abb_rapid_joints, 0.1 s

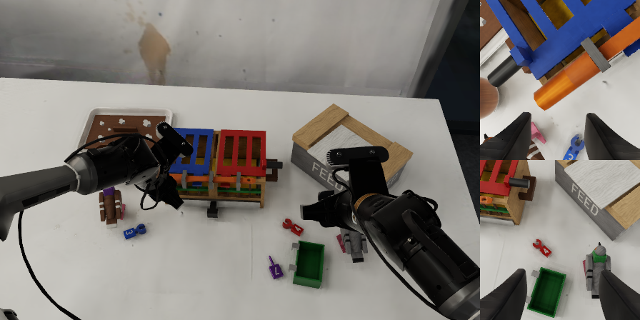R joints 26 53 -48 -18 52 29, 239 -207 253, 64 10 -76, 16 -99 0, 55. L joints -40 92 -61 27 47 -14, 336 142 144, 46 9 -88, -54 -76 -36, 40. Camera -152 -69 821, 63 5 -77, 8 -100 0
T_ROB_R: MoveAbsJ [25.8,53.3,-48.1,-17.7,52.1,29.1], vmax, fine, tool0;
T_ROB_R: g_MoveTo 54.5;
T_ROB_L: MoveAbsJ [-40.3,92.1,-61.5,26.8,46.9,-14.3], vmax, fine, tool0;
T_ROB_L: g_MoveTo 40.1;

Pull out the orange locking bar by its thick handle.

T_ROB_R: MoveAbsJ [25.6,53.6,-48.4,-17.8,52.0,29.4], vmax, fine, tool0;
T_ROB_R: g_MoveTo 55.7;
T_ROB_L: MoveAbsJ [-44.1,92.0,-61.1,34.3,47.7,-13.6], vmax, fine, tool0;
T_ROB_L: g_MoveTo 40.0;
